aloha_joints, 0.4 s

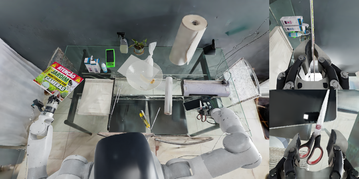R joints -123 40 65 -83 29 -26 12, 423 -562 26, 45 9 -89, 20 -98 0, 62. L joints 126 -44 -128 -112 -56 9 -14, 449 496 249, 100 -9 -2, 2 -1 100, 2. Camera 77 -32 1069, 45 1 -90, 3 -100 0
[2.195, -0.773, -2.240, -1.956, -0.984, 0.152, -0.249, 0.02, -2.155, 0.705, 1.135, -1.450, 0.500, -0.446, 0.215, 0.49]

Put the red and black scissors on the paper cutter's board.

[2.195, -0.773, -2.240, -1.956, -0.984, 0.152, -0.249, 0.00, -2.172, 0.693, 1.139, -1.446, 0.488, -0.440, 0.199, 0.49]
